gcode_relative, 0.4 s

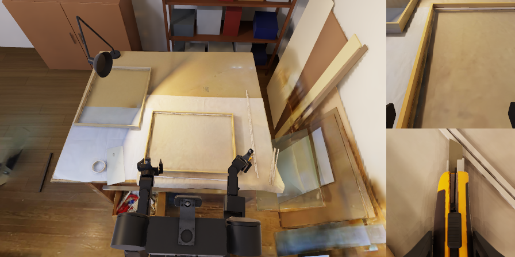R 476 -336 25, 43 -38 -82, -65 -76 1, 35. L 442 234 102, 93 0 -36, 0 -100 0, 99. Camera -96 -19 1330, 53 1 -85, 3 -100 1

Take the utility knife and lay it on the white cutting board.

T1 G91 G1 X1.2 Y21.2 Z35.1 A-1.0 B1.5 C6.7 S0.0
